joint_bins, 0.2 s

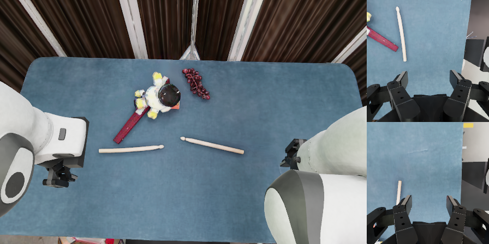R joints 0 -39 1 -153 -1 114 46, 337 -251 316, 0 -3 -100, -100 1 0, 56. L joints 0 -38 0 -153 0 115 41, 342 252 312, 0 -1 -100, -100 -9 0, 68. Camera 228 -9 879, 38 2 -92, 7 -100 1

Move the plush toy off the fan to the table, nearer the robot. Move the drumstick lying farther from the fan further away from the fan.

129 142 132 126 130 144 134 168 129 146 123 137 125 138 107 204
